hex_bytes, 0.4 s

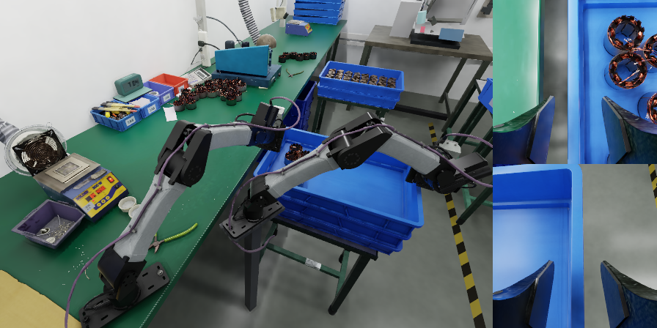R 592 591 615, 35 43 83, 91 6 -42, 52. L 97 578 784, 36 54 76, 90 0 -43, 52. Camera 815, 0 65 76, 100 0 0

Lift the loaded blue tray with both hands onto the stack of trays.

9E28585CC79581B76665194D7BB5F785686881F652
